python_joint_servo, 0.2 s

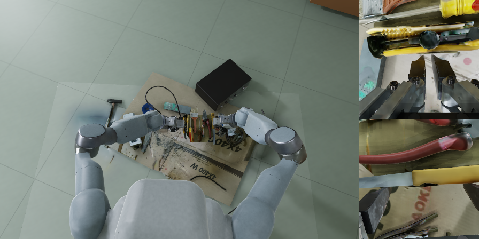R joints 11 56 -100 56 41 8 -29, 535 -225 80, 14 36 -92, 98 5 17, 88. L joints 4 -68 76 -60 -33 10 20, 531 -29 79, 23 -49 -84, -97 -3 -25, 9. Camera 55 -20 1461, 35 1 -94, 5 -100 1
right.servo_j([0.184, 0.984, -1.753, 0.977, 0.710, 0.134, -0.512])
right.gripper.move(0.088)
left.servo_j([0.064, -1.192, 1.326, -1.048, -0.573, 0.179, 0.352])
left.gripper.move(0.009)

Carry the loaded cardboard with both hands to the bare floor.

right.servo_j([0.208, 0.964, -1.753, 1.125, 0.702, 0.066, -0.447])
right.gripper.move(0.087)
left.servo_j([0.083, -1.103, 1.310, -1.188, -0.557, 0.191, 0.316])
